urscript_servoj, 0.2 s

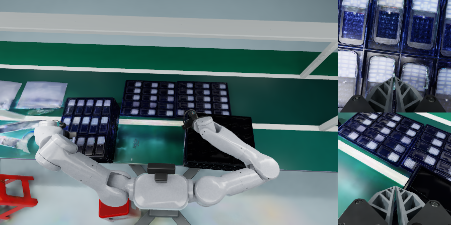R joints -2 -18 7 -129 127 48 -45, 418 -135 279, 53 29 -80, 48 -88 0, 0. L joints 115 50 -45 -86 -125 25 -34, 297 583 204, 20 3 -98, 16 -99 0, 3. Camera -80 -26 1338, 46 1 -89, 3 -100 1
servoj([-0.0393, -0.3160, 0.1308, -2.2463, 2.2218, 0.8460, -0.7871]) # right
rq_move(255) # right
servoj([2.0035, 0.8805, -0.7872, -1.5010, -2.1843, 0.4359, -0.5915]) # left
rq_move(247) # left

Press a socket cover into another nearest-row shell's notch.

servoj([2.0082, 0.8839, -0.7866, -1.4989, -2.1895, 0.4323, -0.5955]) # left
rq_move(255) # left
